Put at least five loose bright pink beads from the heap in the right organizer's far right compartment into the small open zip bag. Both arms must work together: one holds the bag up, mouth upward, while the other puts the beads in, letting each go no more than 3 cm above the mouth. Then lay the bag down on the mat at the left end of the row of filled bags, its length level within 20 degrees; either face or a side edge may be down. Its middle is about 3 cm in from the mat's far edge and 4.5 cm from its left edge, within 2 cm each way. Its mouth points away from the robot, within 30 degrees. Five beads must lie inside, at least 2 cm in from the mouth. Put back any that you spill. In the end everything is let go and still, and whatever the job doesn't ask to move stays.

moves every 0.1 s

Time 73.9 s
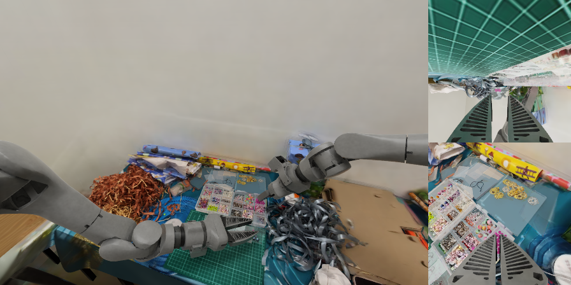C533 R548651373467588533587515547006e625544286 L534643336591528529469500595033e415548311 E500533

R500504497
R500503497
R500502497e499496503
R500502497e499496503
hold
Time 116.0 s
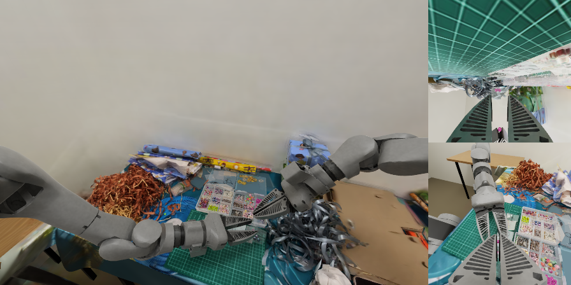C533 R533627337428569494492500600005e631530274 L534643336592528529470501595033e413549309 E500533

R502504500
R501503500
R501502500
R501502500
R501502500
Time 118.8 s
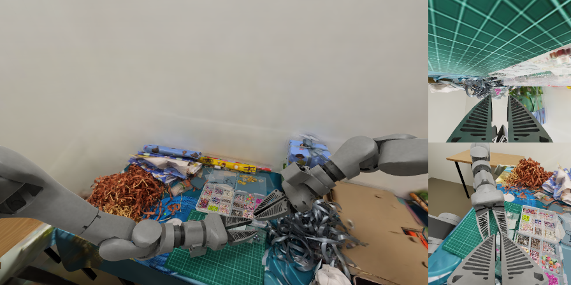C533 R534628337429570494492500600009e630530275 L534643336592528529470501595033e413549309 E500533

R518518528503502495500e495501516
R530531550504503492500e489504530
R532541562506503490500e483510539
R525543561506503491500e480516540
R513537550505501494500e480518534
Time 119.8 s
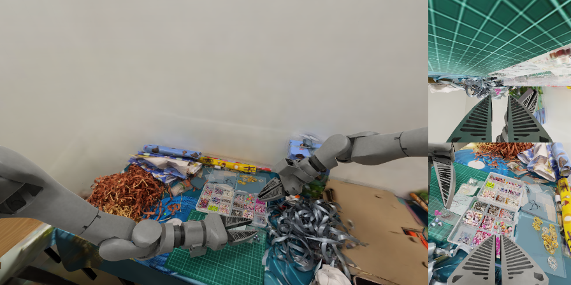C533 R547647370440579508497488599009e621537293 L534643336592528529470501595033e413549309 E500533

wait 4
R500502500
R501503500
R501504500
R501504501
R501504500
R500503500
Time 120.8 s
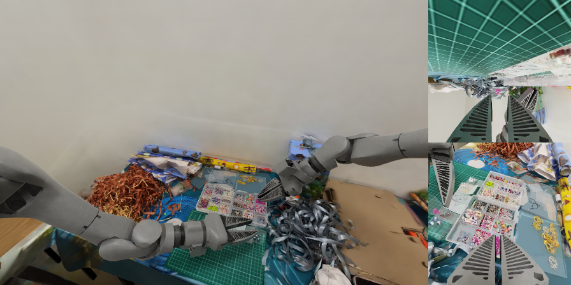C533 R547648370439579508497488599009e621537293 L534643336592528529470501595033e412549309 E500533

R500502500
R500503500
R500503500
R500503500
R500503500
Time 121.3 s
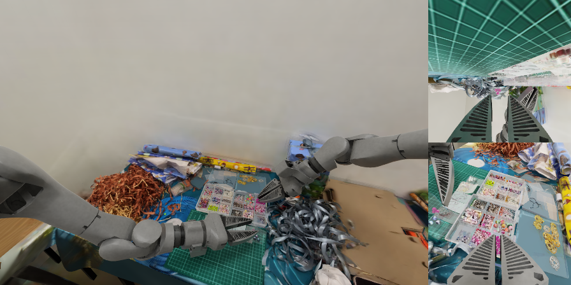C533 R547649370439579508497488599009e621538293 L534643336592528529470501595033e412549309 E500533

R500504500
R500504500
R500503500
R500503500
R500503500
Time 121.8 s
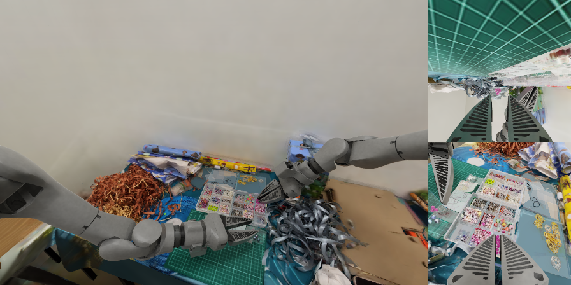C533 R547650370439579508497488599009e620539294 L534643336592528529470501595033e412549309 E500533

R500502500
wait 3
R500502500
R500503500
R500503500
R500503500
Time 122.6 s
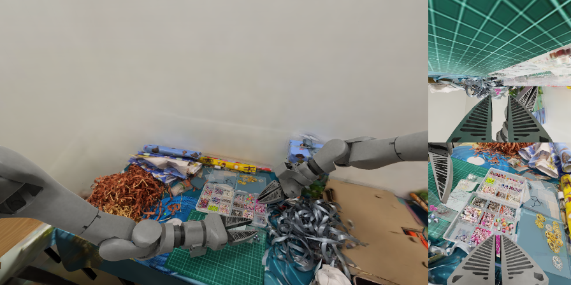C533 R547651370439579508497488599009e620539294 L534643336592528529470501595033e412549309 E500533

R500503500
R500503500
R500503500
R500502500
hold
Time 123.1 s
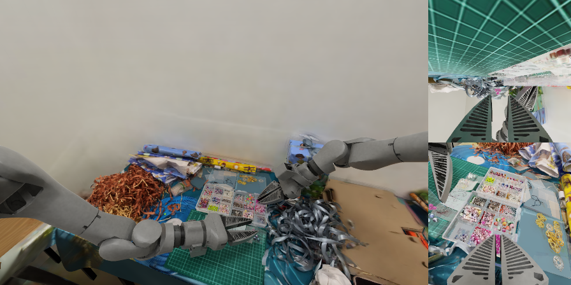C533 R547652370439579508497488599009e620540294 L534643336592528529470501595033e413549309 E500533

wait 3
R500502500
R500502501
R500502501
R501502500
R501502499500500499495
R501502499500500499495
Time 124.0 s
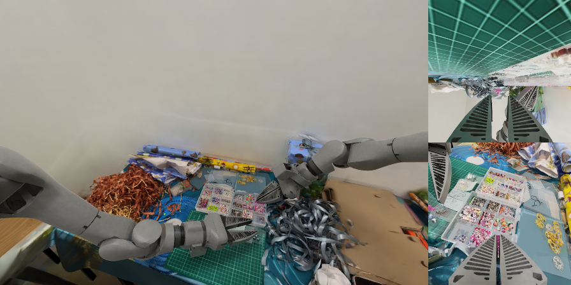C533 R546652371439579508497488599002e620540294 L534643336592528529470501595033e412549309 E500533

R502502499
R503502499
R503502499
R502502499
R502499499
R503497499
R503491499
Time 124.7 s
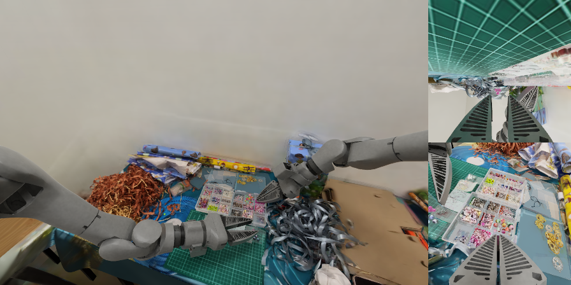C533 R546651370439579508497488599001e620539294 L534643336592528529470501595033e412549309 E500533

R503488500
R503485501
R503485501
R503485501
R503491501
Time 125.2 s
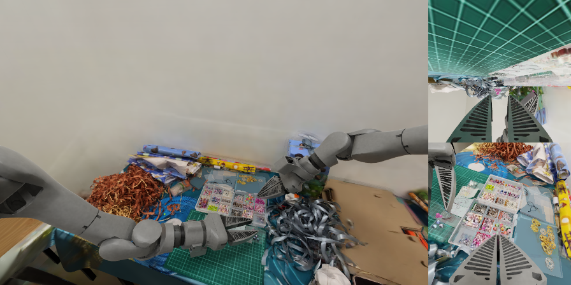C533 R546644370439579508497488599001e621535292 L534643336592528529470501595033e412549309 E500533

R503497501
R502500500
R502501499
hold
R502501500
R502501501
R502501501
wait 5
R500498493499500501500e503498497
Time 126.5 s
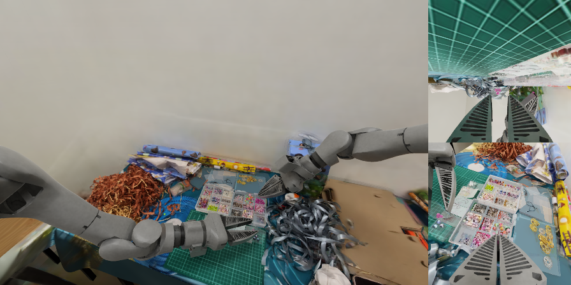C533 R547644370440579508497488599001e622535291 L534643336592528529470501595033e412549309 E500533

R497491474496500502500e509494486
R488480452494499505500e516490473
R478470439493498508500e520489463
R468462437494497510500e518493461
R465462446496497510500e514497465
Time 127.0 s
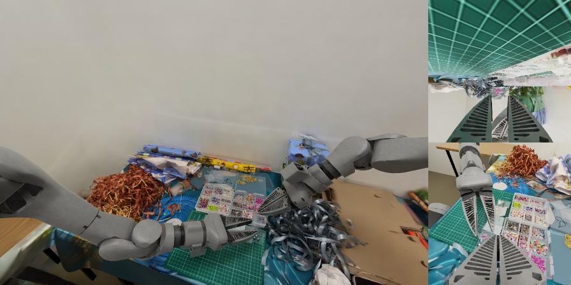C533 R538633342432573496494500600001e629531278 L534643336592528529470501595033e413549309 E500533

R472471465498498507500e508500476
R487485488500499503500e503501490
R497495498
hold
hold
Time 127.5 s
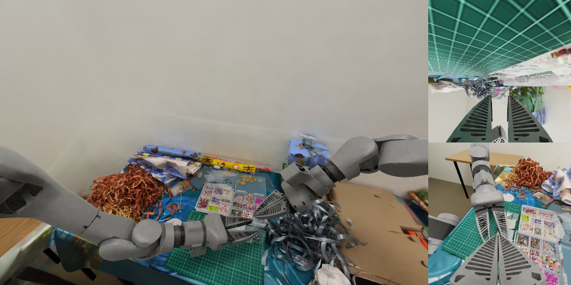C533 R533628336429570495493500600000e631531273 L534643336592528529470501595033e412549309 E500533

hold
hold
R504505502500500495518 L495501500
R508510503500500489518 L490501501
R506507503501500490511 L491500501
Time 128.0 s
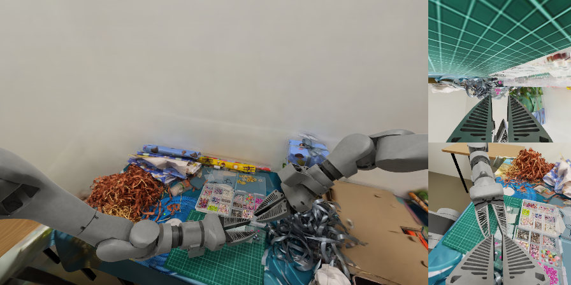C533 R535630337435576495493501600016e630529275 L532643336591528529470501595033e411549309 E500533

R505508503501499492500 L493500502
R505511503501500493500 L493499501
R506514503501500492500 L492500501
R505514502501500492500 L493500502
R503509502500499495500 L495500501
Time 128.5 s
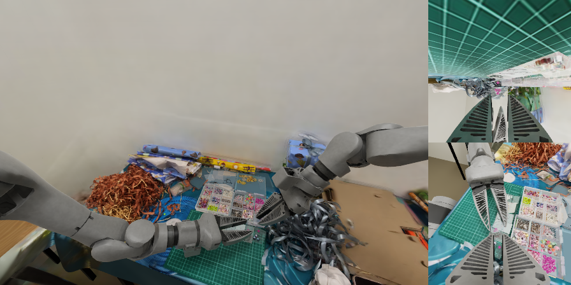C533 R538636338445583496493501600016e629525279 L529643336591528529469501595033e410548308 E500533

R502508502500499496500 L496500501
R502511502500500495500 L497499500
R501512501500500495500 L497500501
R500510499500500496500 L497500500
R500509499500500496500 L497500500
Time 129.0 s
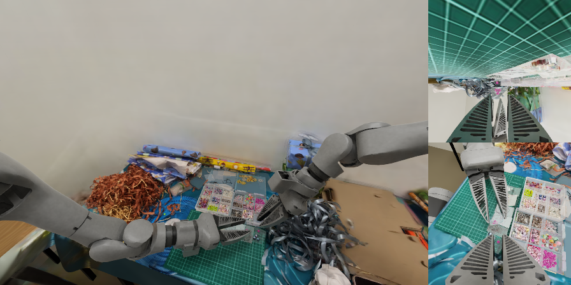C533 R539641338452588496493500600016e627523283 L528643336591528529469501595033e409548308 E500533

R499508500500500496500 L497500500
R499508500500500497500 L498499501
R499506500
R498506500500500498500
R498506501500500497500
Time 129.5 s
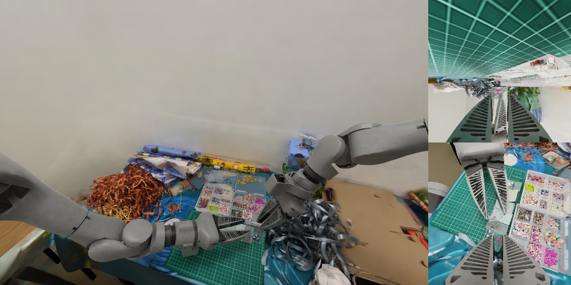C533 R540644339457590497493500600016e625522286 L528643336591528529470501595033e409548307 E500533

R498505499500499497500
R498505499
R498505499500500498500
R498505500
R497503500500500498500
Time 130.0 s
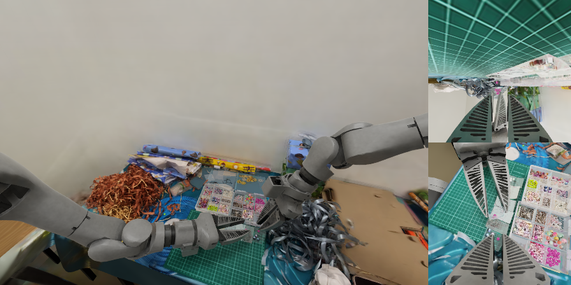C533 R540646339461592497493500600016e624522289 L528643336592528529470501595033e409548307 E500533

R498503500
R498503499500500499500
R498504499500500499500
R498503499500500498500
R497503500
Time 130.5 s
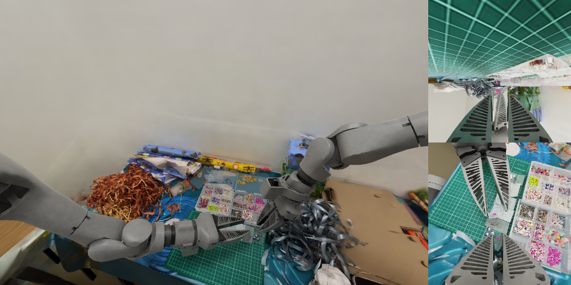C533 R540647339463593498493500600016e622521290 L528643336592528529470501595033e409548307 E500533

R497503500
R498504500499500499500
R499503501
R499503500500500498500
R498503500
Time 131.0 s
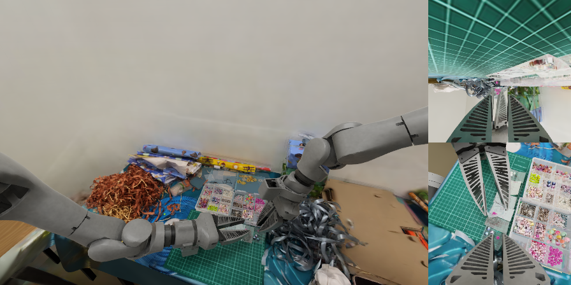C533 R540649339466594497493500600016e621521292 L528643336592528529470501595033e409548307 E500533

R497503499
R498502499
R498501500
R498501500
R498501500
R498500500
R498500500
R498500501
R498500501
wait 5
R497505500
R495510500
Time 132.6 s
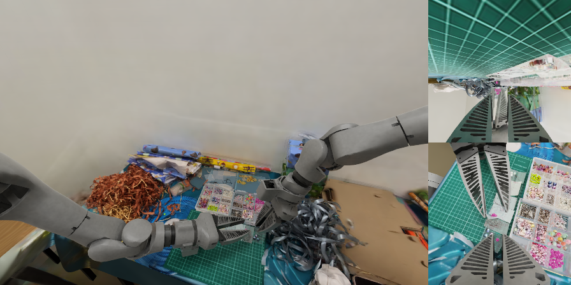C533 R539650339466594498493500600017e620521293 L528643336592528529470501595033e409548307 E500533

R496509498
R498506498
R499503499
R499503500
R499502500500500500495
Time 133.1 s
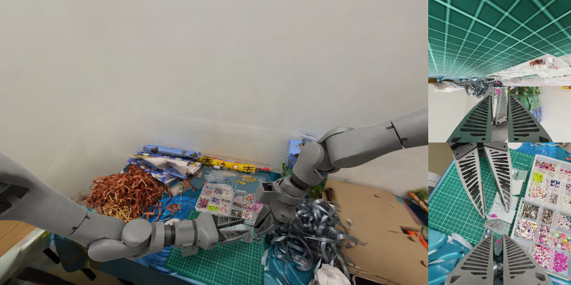C533 R538652339466594497493501600017e620522295 L528643336592528529470501595033e409548307 E500533

R500502500500500500495
R501500499500500500492
R503500500500500499494
R503500499500500499495
R502500499500500500496
